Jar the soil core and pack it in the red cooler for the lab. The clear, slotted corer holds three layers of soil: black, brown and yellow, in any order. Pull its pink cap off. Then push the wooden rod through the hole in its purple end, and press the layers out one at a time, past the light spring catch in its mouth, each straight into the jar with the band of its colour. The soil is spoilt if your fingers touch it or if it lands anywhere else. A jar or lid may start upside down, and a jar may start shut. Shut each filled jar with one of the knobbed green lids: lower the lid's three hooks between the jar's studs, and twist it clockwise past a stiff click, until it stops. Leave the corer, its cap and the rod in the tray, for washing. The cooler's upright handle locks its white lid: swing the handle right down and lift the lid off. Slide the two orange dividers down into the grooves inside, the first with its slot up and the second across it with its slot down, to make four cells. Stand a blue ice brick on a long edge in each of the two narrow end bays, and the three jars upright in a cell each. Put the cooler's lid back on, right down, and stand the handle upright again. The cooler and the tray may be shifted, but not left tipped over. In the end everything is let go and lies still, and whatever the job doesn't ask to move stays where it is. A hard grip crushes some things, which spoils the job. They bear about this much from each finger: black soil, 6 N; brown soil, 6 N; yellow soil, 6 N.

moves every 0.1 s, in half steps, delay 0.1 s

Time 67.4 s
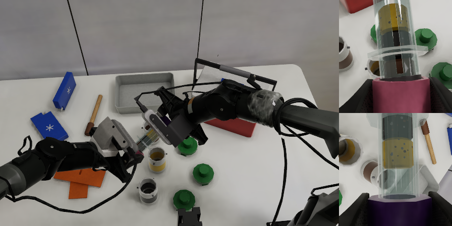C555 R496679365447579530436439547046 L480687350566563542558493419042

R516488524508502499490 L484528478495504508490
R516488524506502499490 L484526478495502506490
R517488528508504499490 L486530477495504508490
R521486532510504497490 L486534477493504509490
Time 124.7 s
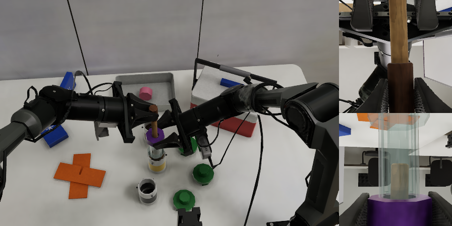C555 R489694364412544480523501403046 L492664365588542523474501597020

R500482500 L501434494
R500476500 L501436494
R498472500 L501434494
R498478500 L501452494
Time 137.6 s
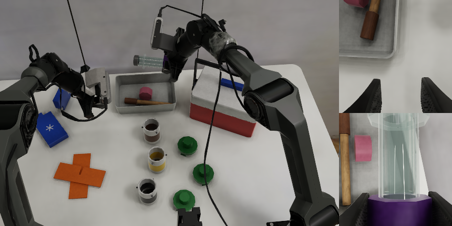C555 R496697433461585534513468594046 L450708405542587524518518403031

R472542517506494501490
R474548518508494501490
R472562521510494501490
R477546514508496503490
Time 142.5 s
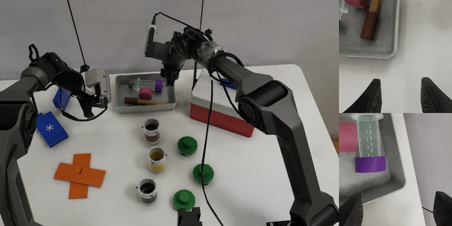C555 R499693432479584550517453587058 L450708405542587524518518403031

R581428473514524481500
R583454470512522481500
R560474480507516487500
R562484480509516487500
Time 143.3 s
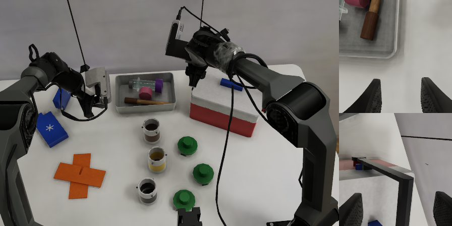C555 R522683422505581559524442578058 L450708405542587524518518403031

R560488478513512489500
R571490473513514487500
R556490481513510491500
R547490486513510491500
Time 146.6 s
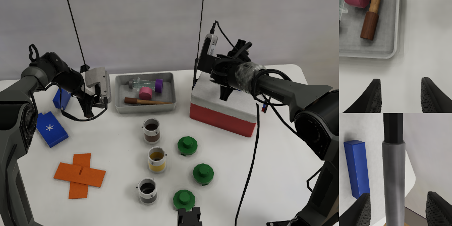C555 R548685416529570566527428564045 L450708405542587524518518403031

R500526518
R500526518
R500524516
R499518512
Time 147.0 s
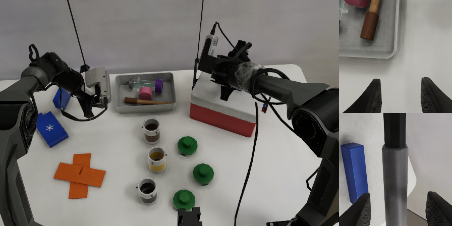C555 R549687417529570566527428564045 L450708405542587524518518403031

R497514510
R495514508
R495512508
R495512508
R495512506
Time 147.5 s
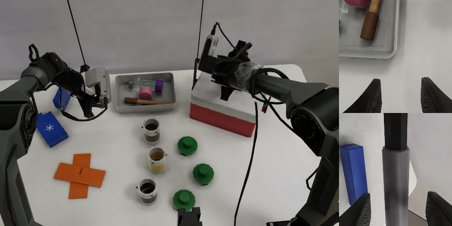C555 R549688418529570566527428564045 L450708405542587524518518403031

R497508506
R498504504
hold
hold
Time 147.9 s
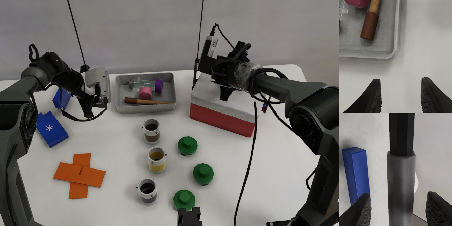C555 R548689418528570565527429565045 L450708405542587524518518403031

hold
hold
R500498500500500500460
R500498500502500500460
R500498500500500498472
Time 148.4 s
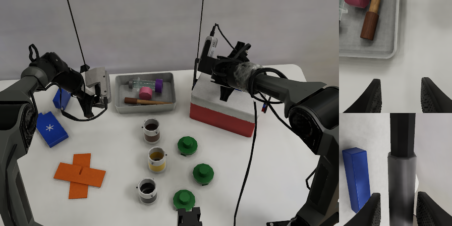C555 R548689419528570566527429565018 L450708405542587524518518403031

R500500500500502500483
R500500500500500500483
R500500500500500500483
R488502477
R476504454
R470512435
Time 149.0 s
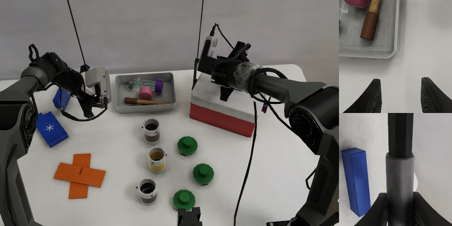C555 R548689417528570566527428564018 L450708405542587524518518403031

R465520424
R465530426
R467536429
R470544433
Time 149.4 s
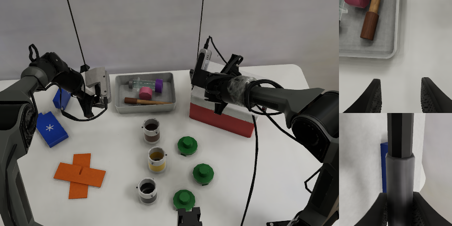C555 R543692406529569566527428564018 L450708405542587524518518403031

R472552435
R473558441
R477564448
R480568456
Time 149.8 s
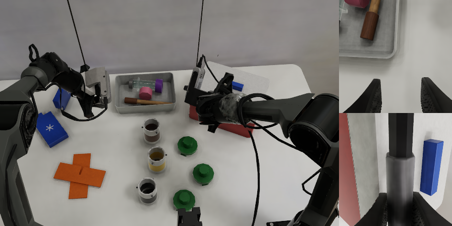C555 R539699398529569566527428564018 L450708405542587524518518403031

R482572460
R489552473
R490550481
R489546487
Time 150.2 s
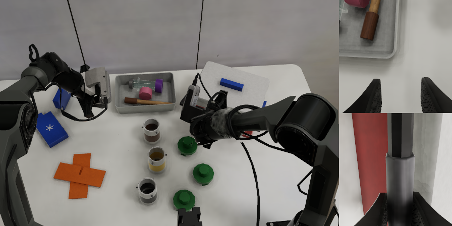C555 R537709392529569566527428564018 L450708405542587524518518403031

R491548487
R493534491
R494528495
R496524498
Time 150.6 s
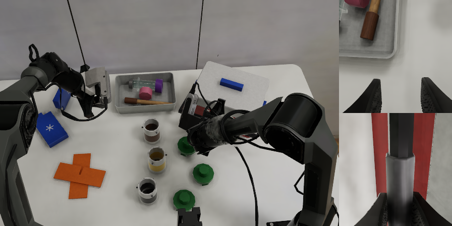C555 R536716390529570566527428564018 L450708405542587524518518403031

R496524498
R496522498
R496518498
R496518498
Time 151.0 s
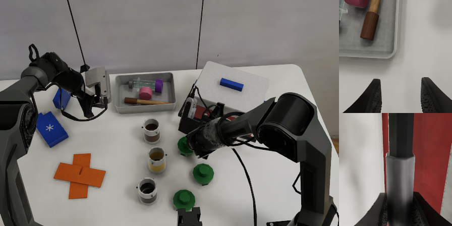C555 R536720390529570566527428564018 L450708405542587524518518403031

R496518498
R496514500
R498508500
R498502500
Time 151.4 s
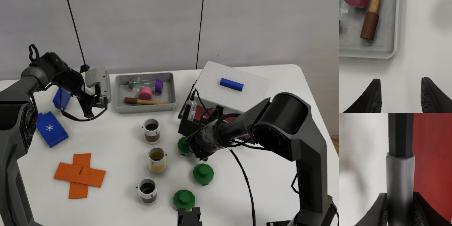C555 R536722390529570566527428564018 L450708405542587524518518403031

R496500498
hold
hold
R498500500500498500527
R498500500498498500527
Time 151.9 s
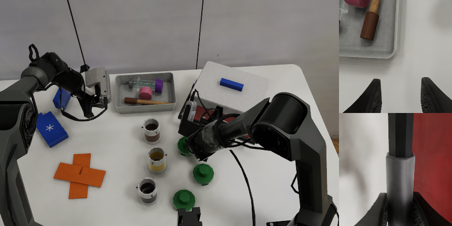C555 R536722390528570566527428564024 L450708405542587524518518403031

R500500498498498500520
R504500498
R504498498
R504498498
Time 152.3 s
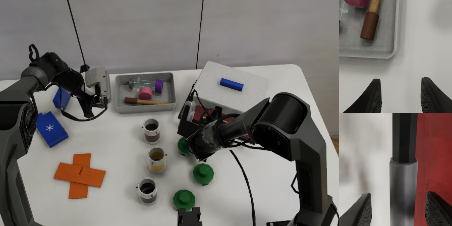C555 R535722390527570566526429565044 L450708405542587524518518403031

R504498498
R496470478
R486440455
R491422463495498514500
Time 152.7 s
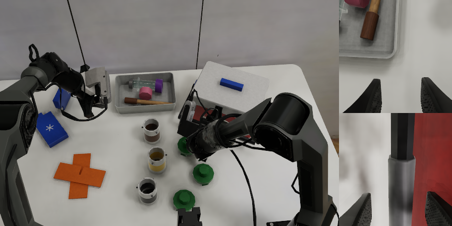C555 R533718387526570566527429565044 L450708405542587524518518403031

R502418480490494525500
R512420501485490535500
R513422509482488539500
R514430517482486539500
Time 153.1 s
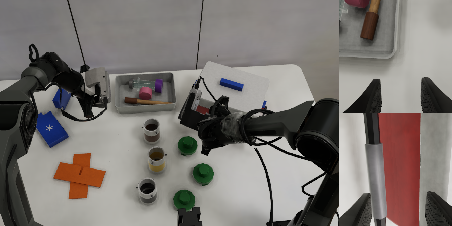C555 R534705385514577563534437569044 L450708405542587524518518403031

R516436524482484539500
R515446532484486537500
R513452537489486535500
R512464539491486533500
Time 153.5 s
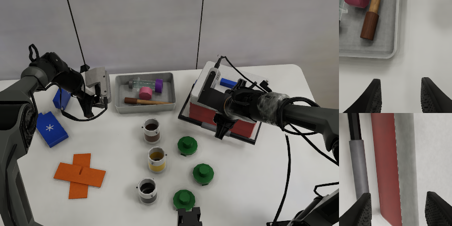C555 R539695389493585552542455579044 L450708405542587524518518403031

R514470542493488531500
R516476546495488532500
R519480550495490532500
R527486559493488533500
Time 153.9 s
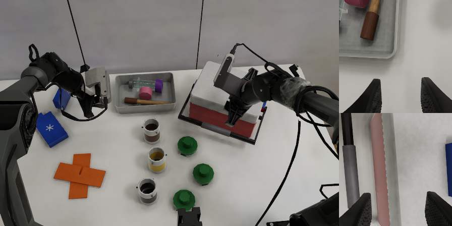C555 R543692395475585546544468584044 L450708405542587524518518403031

R532496561489488535500
R535500558487486535500
R531500551487486535500
R526498543489488531500
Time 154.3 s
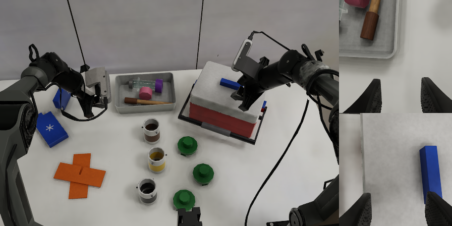C555 R549691404458582539544480588044 L450708405542587524518518403031

R513498527492492521500
R510500523492494517500
R510500521493494515500
R514500521495496516500
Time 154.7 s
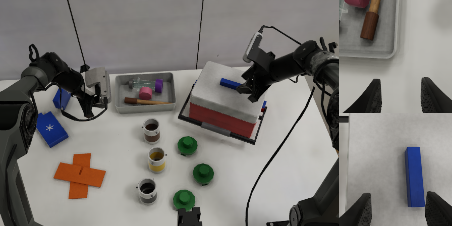C555 R552691409447578533542490590044 L450708405542587524518518403031

R512500519495496514500
R510500519495496512500
R508500517495496512500
R508500517495498512500
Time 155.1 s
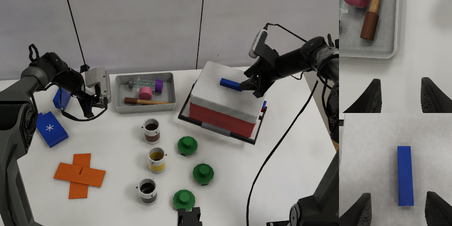C555 R555691412442575530540495591044 L450708405542587524518518403031

R509500515495498512500
R507500513497498510500
R503502508497498506500
R499502506
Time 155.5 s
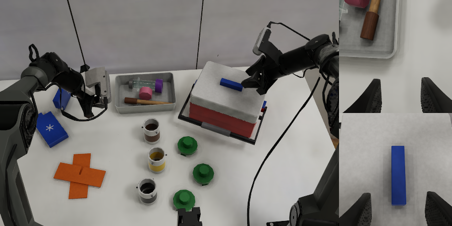C555 R556691413438574528540498592044 L450708405542587524518518403031

R500500504
hold
hold
hold
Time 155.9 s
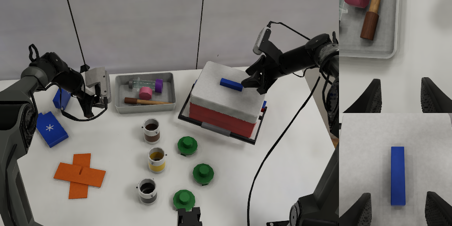C555 R556691413438573527539499592044 L450708405542587524518518403031

hold
hold
hold
hold
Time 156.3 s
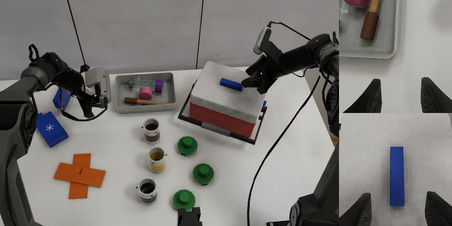C555 R556691414438573527539499592044 L450708405542587524518518403031

R483518508500502500494
R471530513500504500494
R466538517
R471534513
R477530512
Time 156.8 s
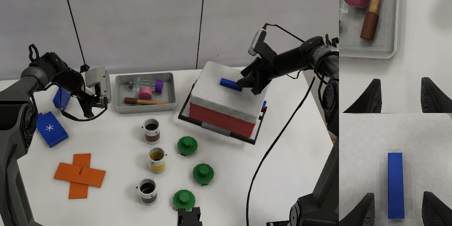C555 R552695416437573528541500591038 L450708405542587524518518403031

R479526508
R481524508
R483522506
R485522505
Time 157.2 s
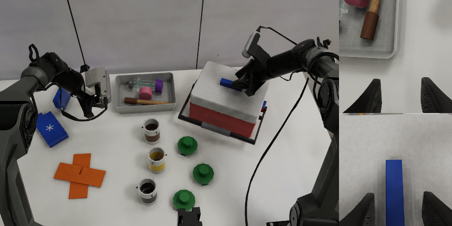C555 R549699417437573528541500591038 L450708405542587524518518403031

R485520505
R485520505
R486518503
R490514501
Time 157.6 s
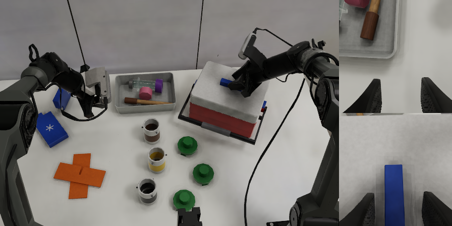C555 R547701418437573528541500591038 L450708405542587524518518403031

R494510501
R498508500
R498508500
R498508500
R498508500
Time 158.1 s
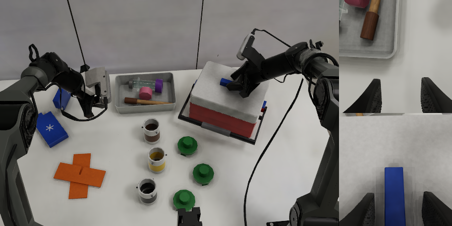C555 R547701419438573529541500591038 L450708405542587524518518403031

R498506498
R498504498
hold
hold
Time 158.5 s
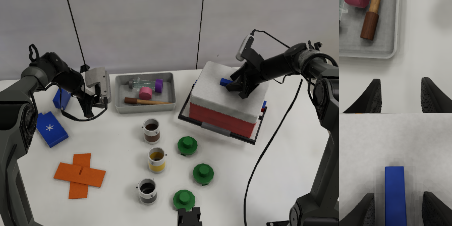C555 R547702418438573529541499591038 L450708405542587524518518403031

hold
R500500500502500500462 L500500500500500500540
R500500500502500500462 L500500500500500500540
R500498500500500500478 L500500500500500500526
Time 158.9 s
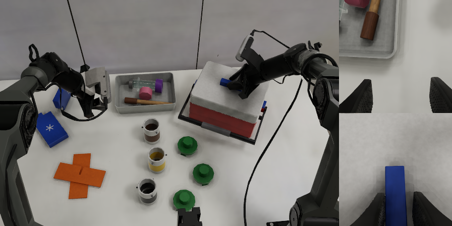C555 R546702418438573528541499591019 L450708405542587524518518403056

R500498500500502502485 L500500500500500500507
R502498502500502502485
R502498502500502500485
hold
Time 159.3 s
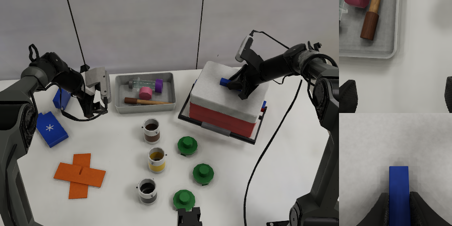C555 R546702418438573528540499591016 L450708405542587524518518403072

hold
R503468494 L495502491494486497500
R505440488500504500490 L489506485488474497500
R505436488 L489506485488472497500
R511434469502518500490 L486508483486466497500
R517440449502528500490 L482508478486460497500
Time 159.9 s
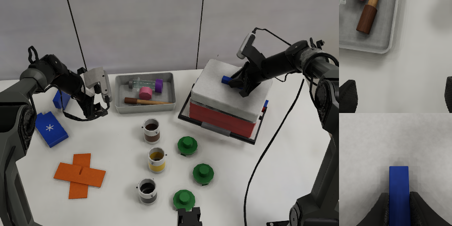C555 R547697416440574530545501589016 L449708403540588525531512406072

R526448436504538500490 L478508476482456496500
R530450437506544499490 L476510476482454494500
R534454441510546499490 L476510476482452494500
R539454445512548501490 L474510475482452496500
